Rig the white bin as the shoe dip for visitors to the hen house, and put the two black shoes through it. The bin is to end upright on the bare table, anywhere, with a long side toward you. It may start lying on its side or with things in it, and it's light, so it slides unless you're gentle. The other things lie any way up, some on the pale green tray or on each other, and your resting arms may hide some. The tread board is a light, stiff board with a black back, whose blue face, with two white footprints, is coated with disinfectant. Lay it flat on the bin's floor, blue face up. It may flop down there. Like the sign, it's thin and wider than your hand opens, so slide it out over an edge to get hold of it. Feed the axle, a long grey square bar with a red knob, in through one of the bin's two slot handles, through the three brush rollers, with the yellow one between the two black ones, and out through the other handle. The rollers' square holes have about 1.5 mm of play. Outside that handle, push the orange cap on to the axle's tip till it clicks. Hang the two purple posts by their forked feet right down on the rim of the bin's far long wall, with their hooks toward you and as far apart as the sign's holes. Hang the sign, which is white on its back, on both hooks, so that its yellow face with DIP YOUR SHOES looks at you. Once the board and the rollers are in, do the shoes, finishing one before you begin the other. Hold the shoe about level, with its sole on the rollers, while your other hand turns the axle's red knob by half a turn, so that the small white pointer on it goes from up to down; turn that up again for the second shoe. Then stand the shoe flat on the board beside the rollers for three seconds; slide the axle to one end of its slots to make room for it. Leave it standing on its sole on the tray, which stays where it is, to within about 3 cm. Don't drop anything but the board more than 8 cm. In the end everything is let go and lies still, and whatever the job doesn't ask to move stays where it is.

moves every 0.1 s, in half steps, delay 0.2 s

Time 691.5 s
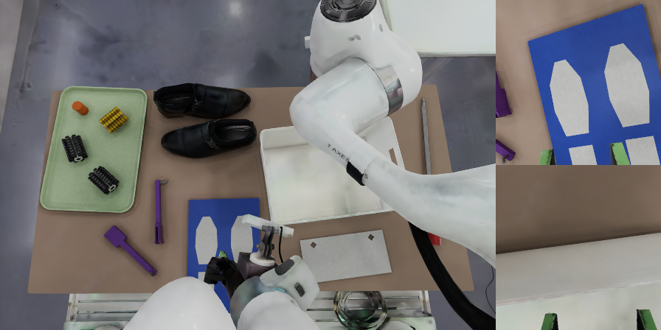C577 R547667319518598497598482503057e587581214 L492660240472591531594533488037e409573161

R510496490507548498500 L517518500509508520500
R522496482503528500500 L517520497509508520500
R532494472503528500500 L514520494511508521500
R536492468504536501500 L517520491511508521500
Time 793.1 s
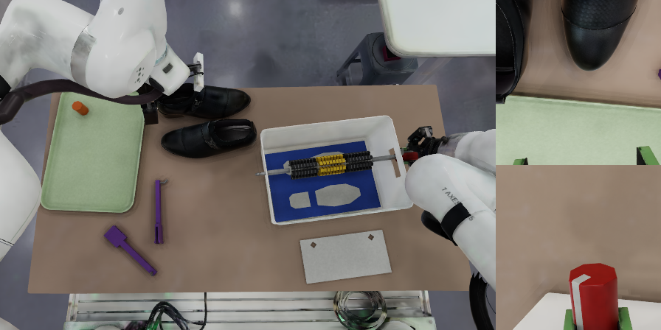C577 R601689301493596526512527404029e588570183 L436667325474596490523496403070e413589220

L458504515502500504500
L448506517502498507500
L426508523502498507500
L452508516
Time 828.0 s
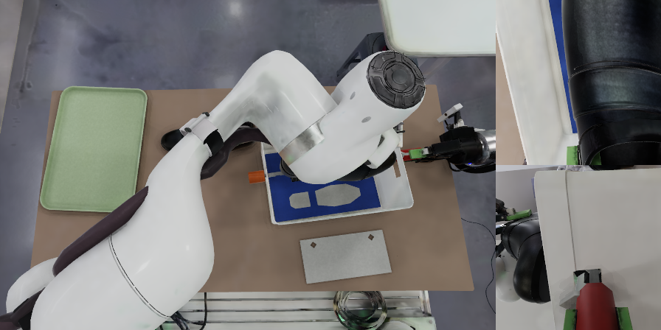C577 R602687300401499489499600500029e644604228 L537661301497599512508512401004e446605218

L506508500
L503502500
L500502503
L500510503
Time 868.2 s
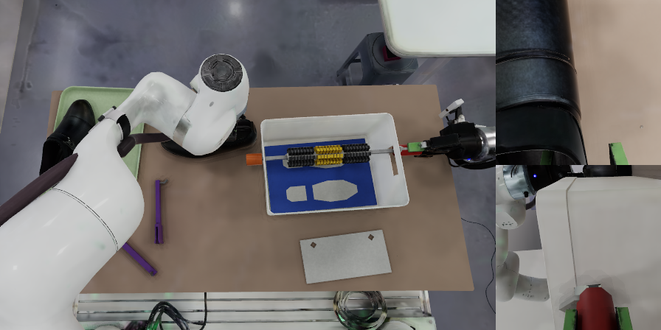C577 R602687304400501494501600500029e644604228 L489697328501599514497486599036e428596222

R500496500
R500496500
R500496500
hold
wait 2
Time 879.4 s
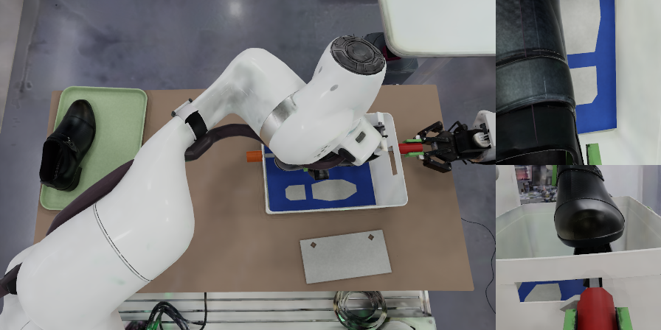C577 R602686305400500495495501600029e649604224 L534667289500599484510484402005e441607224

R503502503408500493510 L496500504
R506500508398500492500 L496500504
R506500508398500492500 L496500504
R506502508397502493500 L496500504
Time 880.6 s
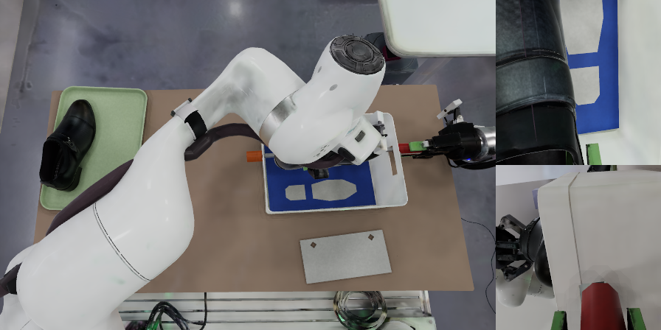C577 R601686304400500493500600497045e643603228 L534667290501599485510485402005e441607224

R506502505 L496500504
R504502504 L496500504
R502502504 L496500504
R502502504 L496500504
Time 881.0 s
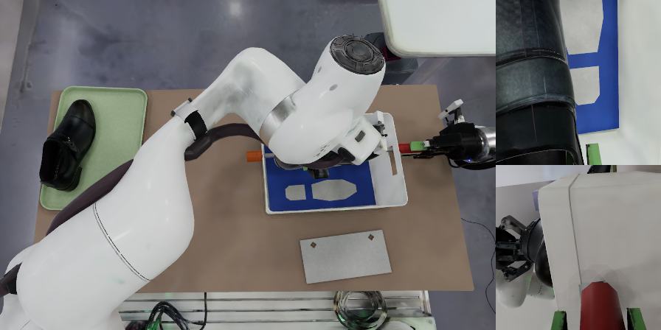C577 R602686304400500494500600497045e643604228 L534667290501599485510485402005e441607224

L496500504
L496500504
L496500504
L496500504
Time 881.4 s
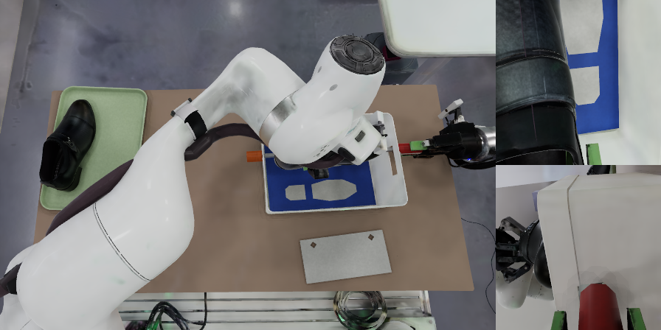C577 R602686304400500494500600497045e643604228 L534667290501599485510485402005e441607224

L496500504
R500500500500500500460 L496500504
R500500500503500500460 L496500504
R500500500510500501460 L496500504
R500500500513500501467 L496500504
R499496499551500504471 L496502504
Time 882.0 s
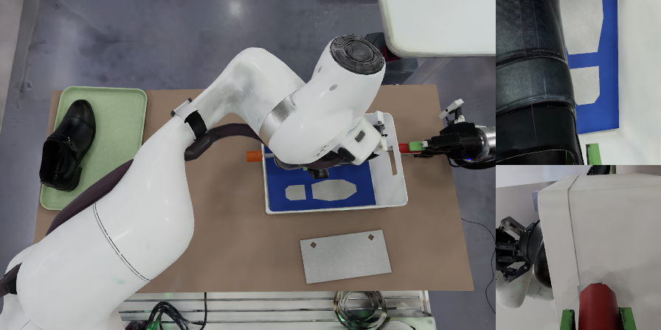C577 R602687305400500494500600500030e644604228 L534667290501599485510485402005e441607224

R499496499591500506471 L496500504
R498496496603498507471 L496500507
R500496494601498507490 L497502506
R497498494601498507490 L497502506
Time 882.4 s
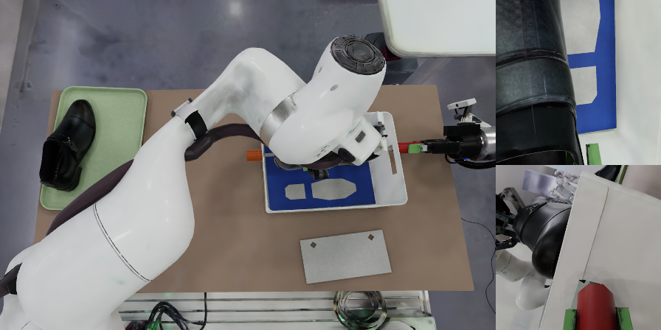C577 R602687305400501494498585552030e645604227 L533667290500599485510485402005e441607224

R498498493601498507490 L499502504
R497498492602498508490 L499500504
R497498492601498507490 L499500504
R497496492555498505490
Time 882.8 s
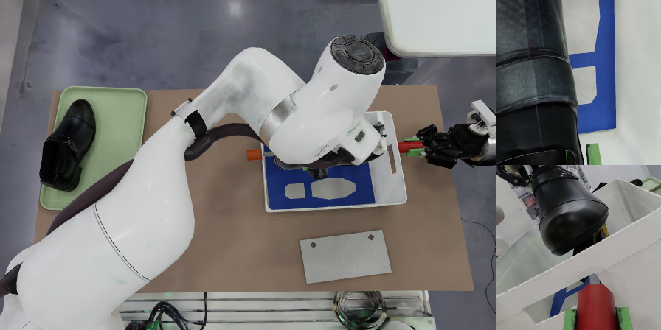C577 R602687305400501495495525597030e648605225 L533667290500599485510485402005e441607224

R497496492513498501490
R498494493
R498494493
R498496493
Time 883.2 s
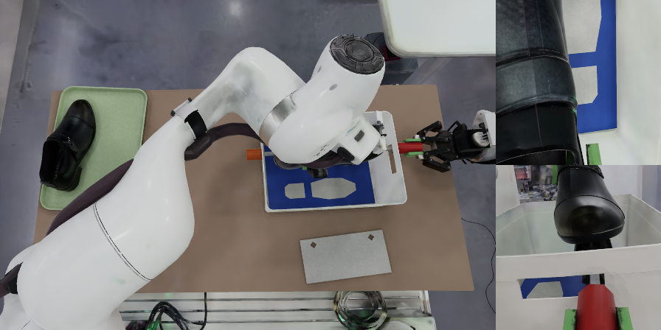C577 R602687305400500495495501600030e649605224 L533667290500599485510485402005e441607224

R498496493
R498496493
R498496493
R497498494
R498498496
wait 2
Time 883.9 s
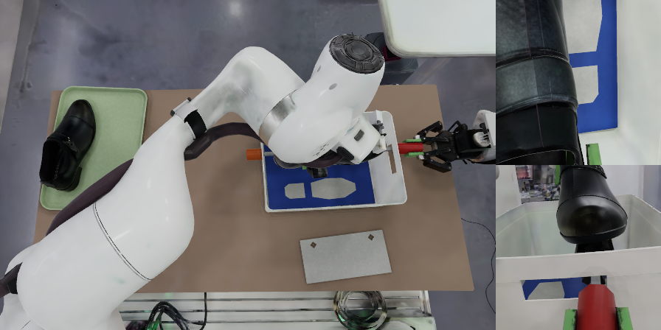C577 R602687305400501495495500600030e649605224 L533667290500599485510485402005e441607224

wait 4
L501482496
L503464494
R499496504 L506466470501504501495
R503496514 L511474442
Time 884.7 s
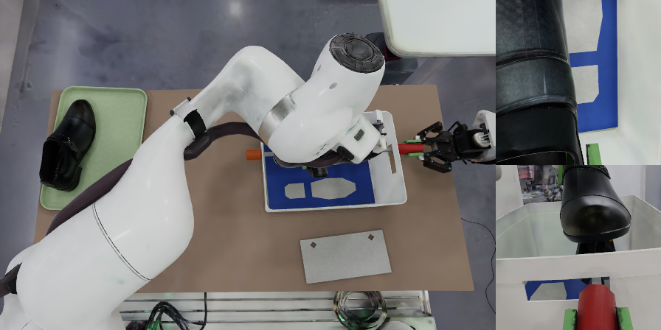C577 R601686303400500492492500600030e649605224 L533666291500599486510486402005e441606223

R503496514 L510488449
R503500514 L506488459497502500495
R502504513 L505490463
R503504514 L510490452497504500495
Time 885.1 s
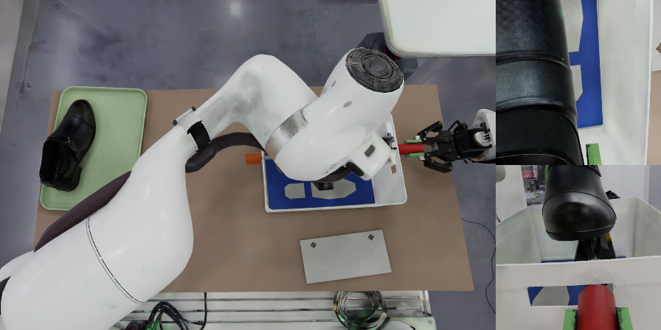C577 R601685304400500492492500600030e649604224 L534663284498599487508487401005e440602220

R503504514 L509486462
R503504514 L503488470
R503506511 L504492476
R503506511 L505490472497502500495
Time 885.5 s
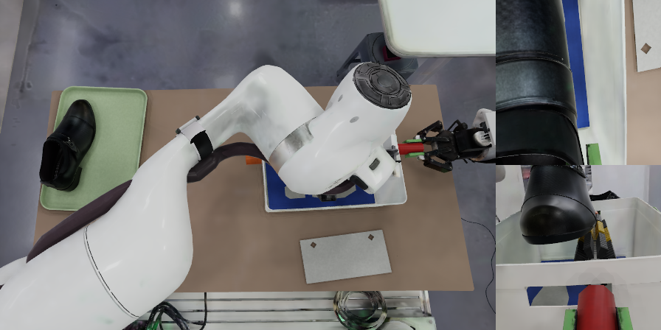C577 R601685304400500492492500600030e649604224 L535663278497599486506487401005e439600218

R502504507 L506486470
R500502506 L505486472
L503488473
R501502501 L504490476
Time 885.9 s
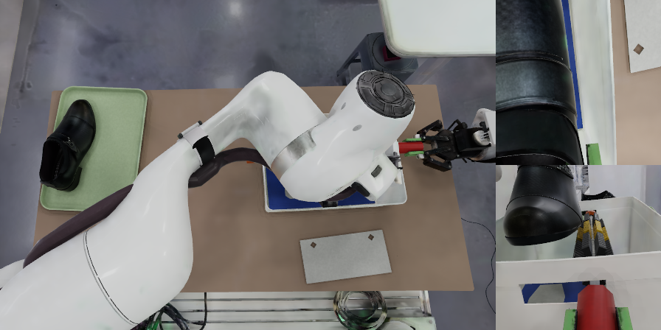C577 R602686305400500494494500600029e649605224 L536663276497599486505486401005e439599217

L504490481
L502490486
L502488489
L502488489
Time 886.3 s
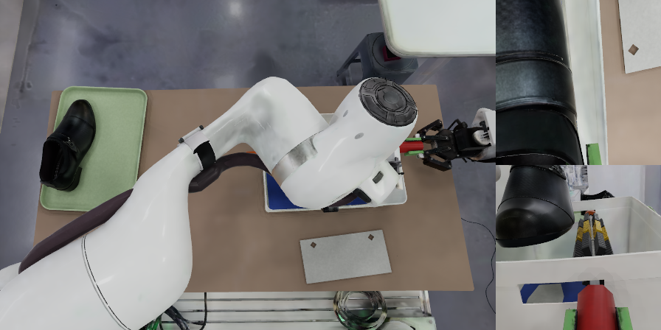C577 R602686305400500494494500600029e649605224 L536664274497599486505486401005e438597216

L504488487
L504488487
L501490490
L498496496
hold
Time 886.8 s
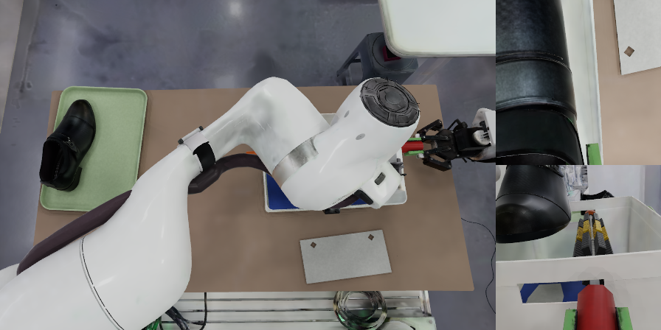C577 R602686305400500494494500600029e649605224 L536662273497599486505486401005e438597216

hold
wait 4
R500500500500500500521 L497526500500502500495
R500500500501500501521 L497552500
R500500500501500501521 L497574503500504500495
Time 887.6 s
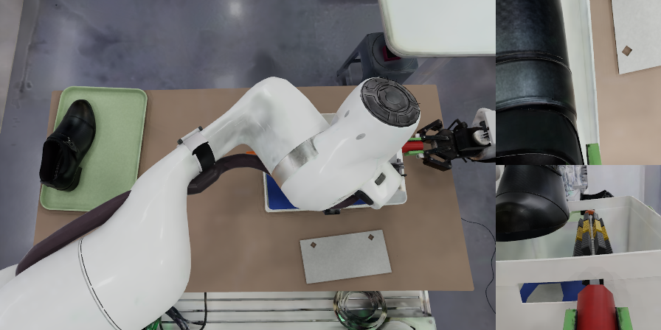C577 R602686305400500494494500600029e649605224 L536663272497599485505485401005e438597216

R499500499499500501515 L497574506
R499500499499500501506 L497540506
R528492499 L499536507
R558486503 L500542508
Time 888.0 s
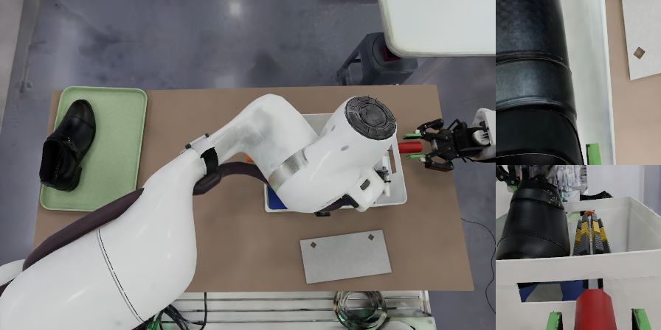C577 R602686306400500494494500600051e650606224 L535677272497599484504484401005e437598218

R551488501 L500540508
R530472503501504496500 L502534510
R513454507502510489500 L499522510
R524436509505512486500 L499530510
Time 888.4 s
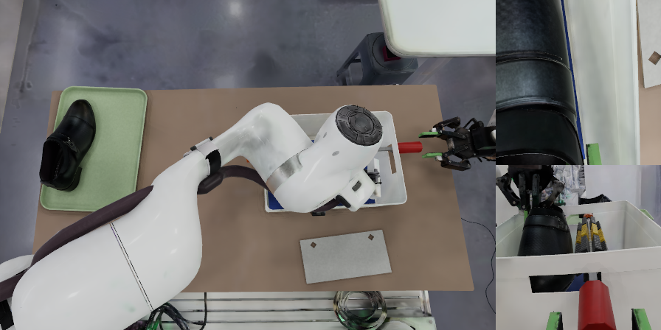C577 R611683306400499496496500600051e651604222 L535684273497599484504484401005e438599219

R511432502504514487500 L502532510
R490442507504516490500 L503524511
R479446508504516487500 L500514511
R486454503504512487500 L500512508
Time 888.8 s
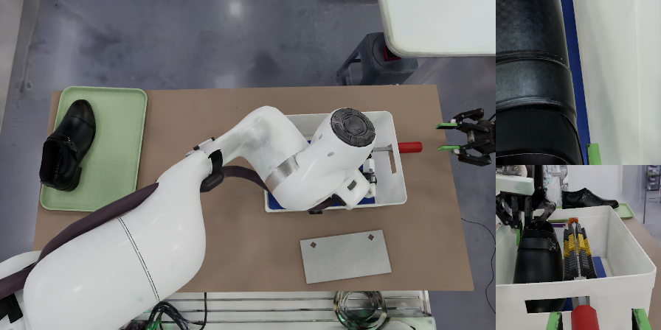C577 R613670308401509506506496600051e645594215 L535689275497599484504485401005e438600220

R493466502501510493500 L502512507
R494474503501508496500 L502510507
R493476502503506494500 L502508507
R493478502503506494500 L502506507
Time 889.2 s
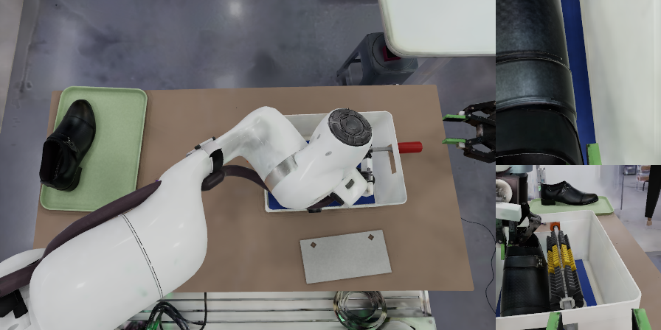C577 R612661309402515513512493599051e637585210 L535691275497599484504485401005e439601221

R494484500500506497500 L500506506
R497488500500504497500 L500504506
R496490502 L502504504
R496494502 L502510507
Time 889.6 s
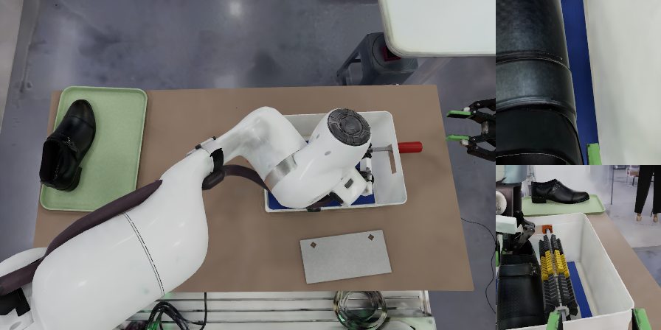C577 R611657309403518516515492599051e633582207 L535692276497599485504485401005e439602221

L502514507
L500516508
L502508507
L502504504
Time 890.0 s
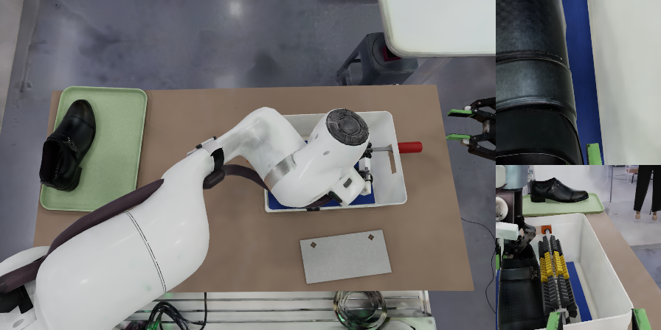C577 R610656310403519516515492598051e632581206 L535694276497599484503485401005e439602221

L502504504
L502504504
L502504504
L502504504
L502504504
L503504503
hold
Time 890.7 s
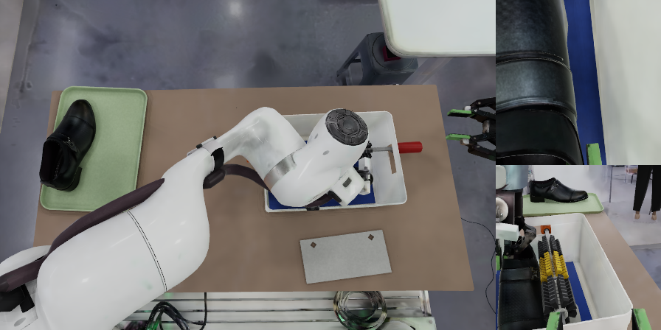C577 R610656310403519517515492598051e632581206 L535694277497599485503485401005e439602221

hold
hold
hold
L500500500500500500514
L500500500500500500509
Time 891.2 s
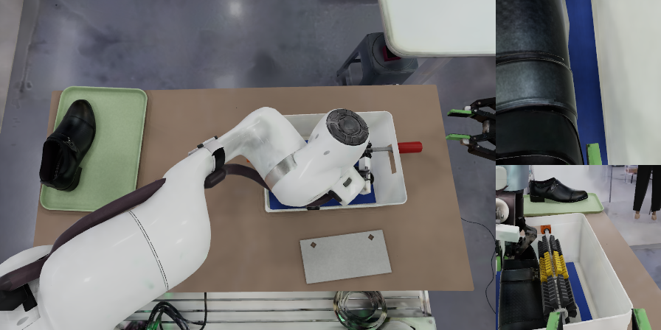C577 R610656310403519517515492598051e632581206 L535695277497599485503485401005e439603222

L499500499500500500508
hold
hold
hold
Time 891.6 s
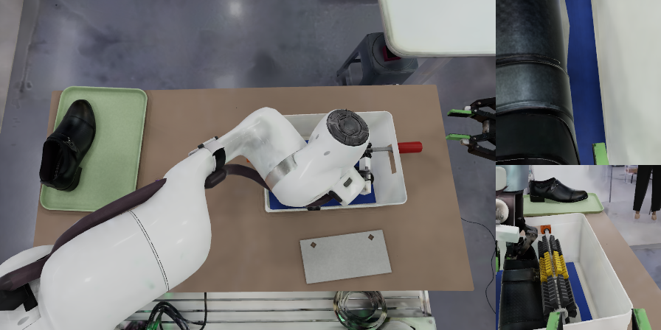C577 R610656310403519517515492598051e632581206 L535695277497599485503485401013e440603222

hold
hold
hold
hold
hold
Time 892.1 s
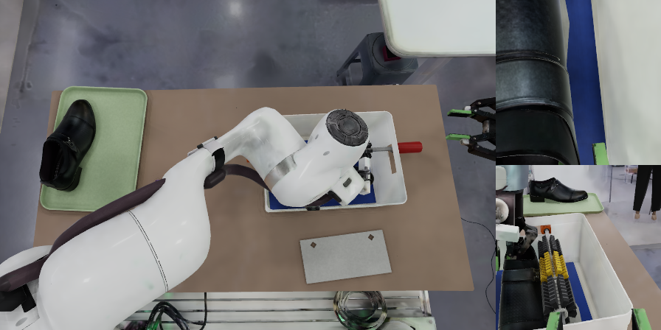C577 R610656310403519517515492598051e632581206 L535695277497599485503485401013e439603221

hold
hold
hold
hold
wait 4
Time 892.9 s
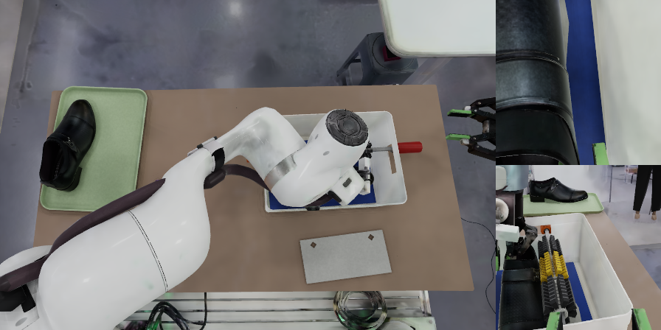C577 R610656310403519517515492598051e632581206 L535695277497599485503485401013e439603221

hold
hold
hold
hold
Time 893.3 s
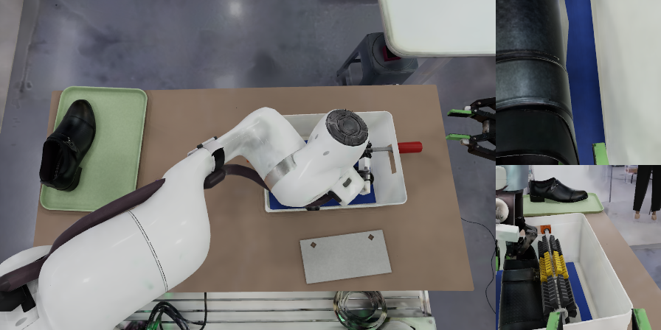C577 R610656310403519517515492598051e632581206 L535695277497599485503485401013e439603222

hold
hold
hold
hold
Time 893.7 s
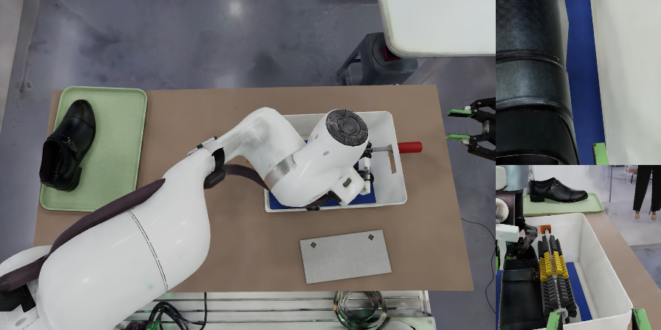C577 R610656310403519517515492598051e632581206 L535695277497599485503485401013e439603222

hold
hold
hold
hold
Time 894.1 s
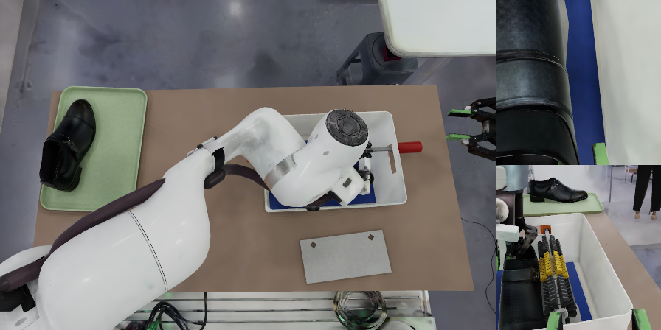C577 R610656310403519517515492598051e632581206 L535695277497599485503485401013e439603222

hold
hold
hold
hold
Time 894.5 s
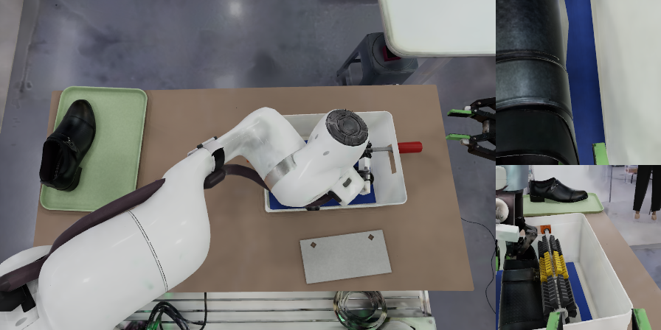C577 R610656310403519517515492598051e632581206 L535695277497599485503485401013e439603222

hold
hold
hold
L500500500500500500486
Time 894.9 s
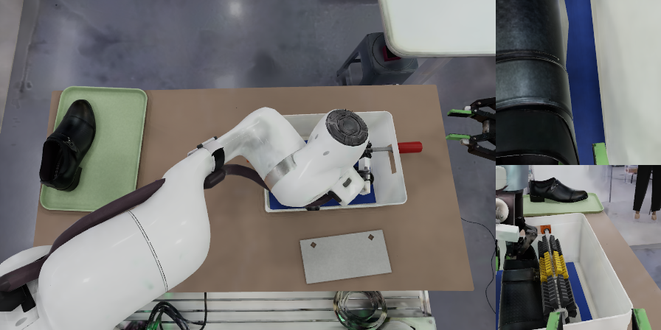C577 R610656310403519517515492598051e632581206 L535695277497599485503485401013e439603222

L500500500500500500486
L500500500500500500489
L501500501500500500495
L501500501500500500495
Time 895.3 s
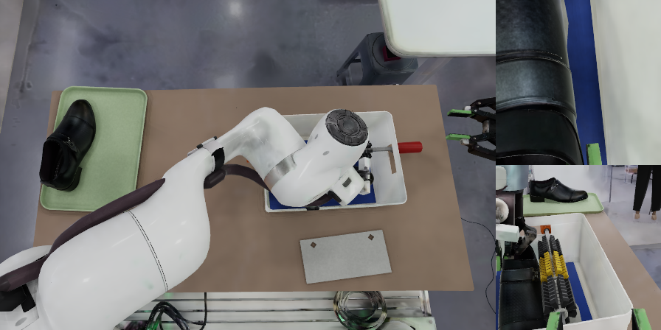C577 R610656310403519517515492598051e632581206 L535695277497599485503485401005e439603222

L501500501500500500495
hold
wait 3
L501486496
L501472490
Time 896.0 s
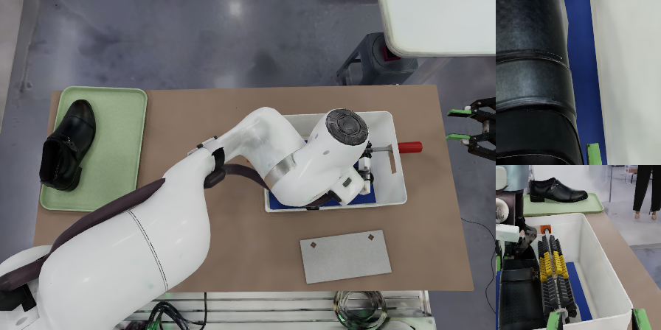C577 R610656310403519517515492598051e632581206 L535695277497599485503485401005e439603221

L500452483
L498442479
L498426482
L500414486
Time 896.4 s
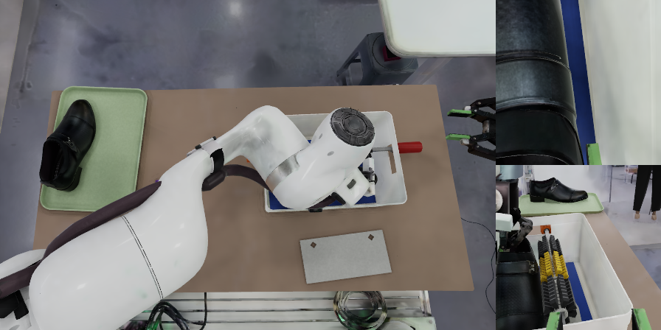C577 R610656310403519517515492598051e632581206 L535687275497599485503485401005e438600219

L498394493
L498388496
L472410504500492500495
L448434509500484500495
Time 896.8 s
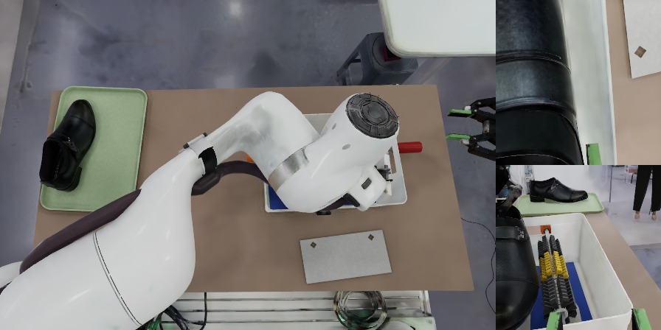C577 R610656310403519517515492598051e632581206 L535667273497599485503486401005e436595216

L425472512499478499495
L427492511499478499495
L431506509500478500495
L456502506501486499495
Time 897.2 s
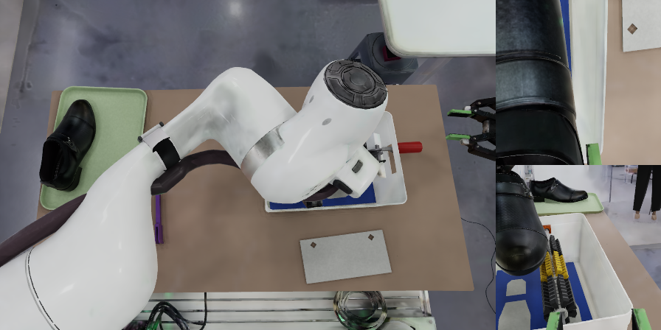C577 R610656310403519517515492598051e632581206 L524658275499599485515485402005e431590213

L453496506501486499495
L442498506500482500495
L423502512500478500495
L451498509501486499495
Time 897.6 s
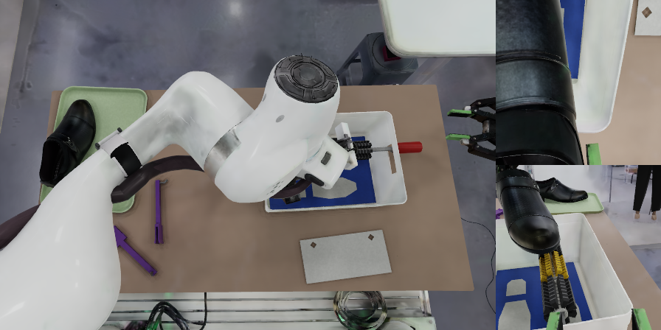C577 R610656310403519517515492598051e632581206 L514658277500599484527485405005e424584208

L456498503501486499495
L448500506501480499495
L423500515501476499495
L446498507501486499495
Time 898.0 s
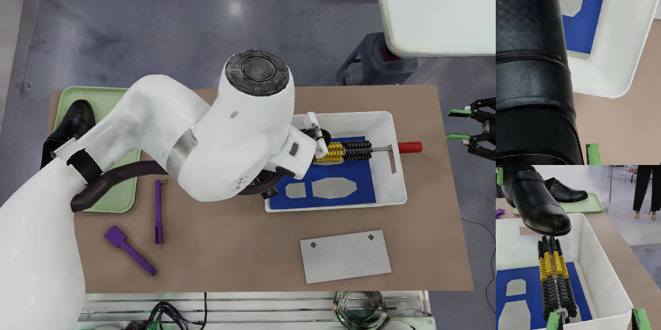C577 R610656310403519517515492598051e632581206 L502658279502599485539485409005e418580203

L459498503500486500495
L449502507500482500495
L421498516501478499495
L446496507501486499495
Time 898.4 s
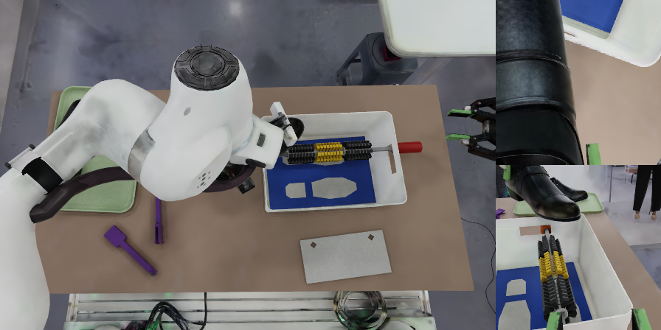C577 R610656310403519517515492598051e632581206 L491659281504599485551485415005e413577198

L458498501501486499495
L449502507500480500495
L423500515501476499495
L446496507501486499495
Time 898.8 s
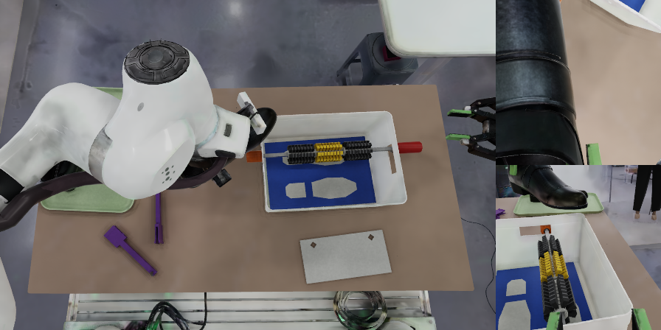C577 R610656310403519517515492598051e632581206 L479658283506599486561485422005e409575193

L459500503501488499495
L448504509500482500495
L423504515501476499495
L449500507501484499495
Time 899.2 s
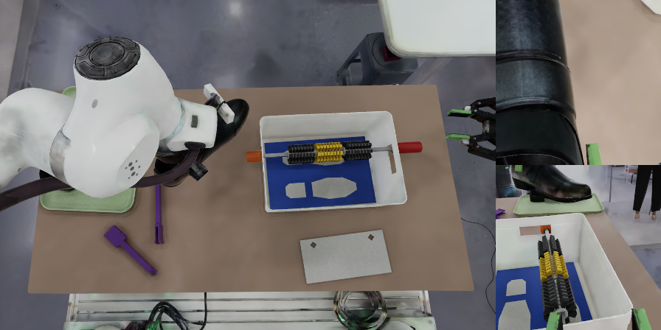C577 R610656310403519517515492598051e632581206 L465659286508599487572486432005e406574189

L460508501501486499495
L452518507500480500495
L425524515500476500495
L451512509501484499495
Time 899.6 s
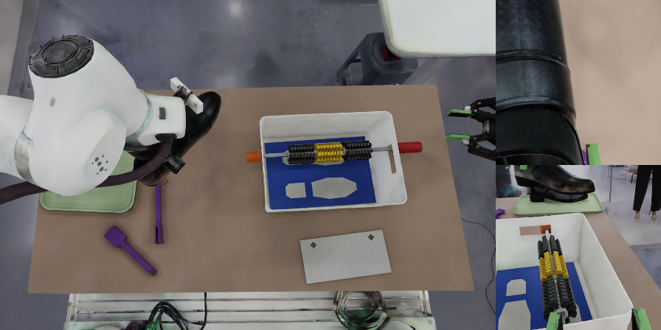C577 R610656310403519517515492598051e632581206 L454661288510599488581485443005e404573186

L463516504501486499495
L456528506501480499495
L432540510500476500495
L458526507501484499495
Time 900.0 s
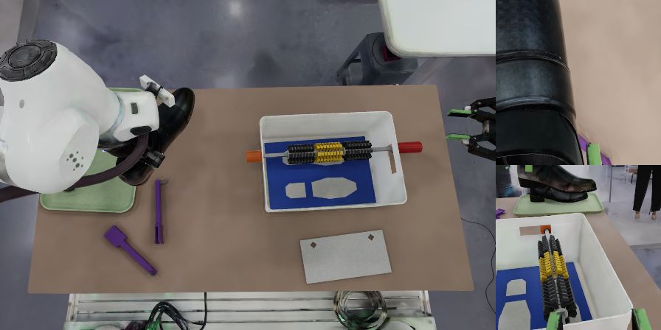C577 R610656310403519517515492598051e632581206 L443665290511599489588485455005e402573185

L469524504503486500495
L461532507503482500495
L438548507500478500495
L458532507500486500495
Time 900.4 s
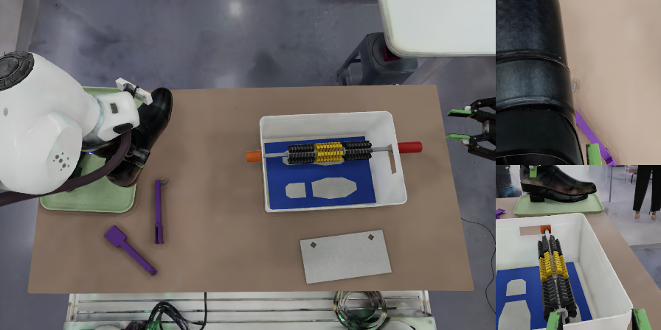C577 R610656310403519517515492598051e632581206 L434672292513599492593485466005e401573185

L469526507501486499495
L462532508503480500495
L439548509500476500495
L461532507500486500495
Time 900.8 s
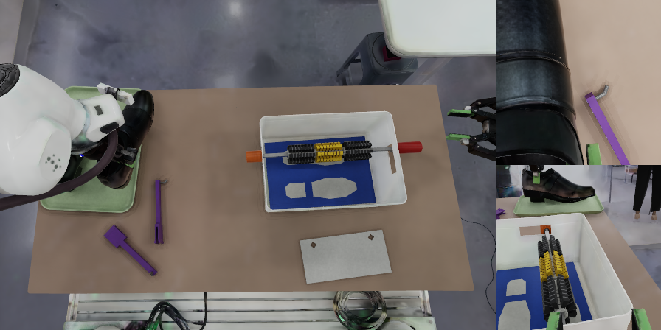C577 R610656310403519517515492598051e632581206 L425679294514599493597485479005e400573187

L476524508501490499495
L476522505503488500495
L465532502500486500495
L477530503500492500495
